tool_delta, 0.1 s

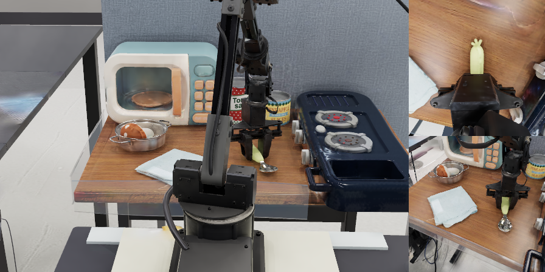R 93 479 1058, -1 100 0, 96 1 30, 20. Camera 495, 0 39 92, 100 0 0

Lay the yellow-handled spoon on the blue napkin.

R500500475499499500480
